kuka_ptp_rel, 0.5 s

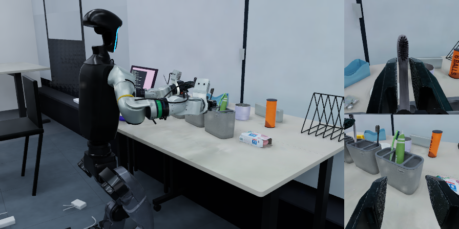R joints 21 -63 -32 -7 63 12 40, 276 -286 174, 88 46 -15, 46 -89 -2, 44. L joints -53 15 -31 35 -30 -14 18, 478 41 186, 96 -20 19, -20 -98 1, 12. Camera -510 -1138 450, 56 78 -27, 81 -59 -1

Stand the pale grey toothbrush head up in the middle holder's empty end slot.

R: GRIP(45.0)
L: PTP_REL {A1 0.55, A2 -1.29, A3 -0.25, A4 3.94, A5 0.53, A6 -2.88, A7 -0.60}
L: GRIP(40.3)
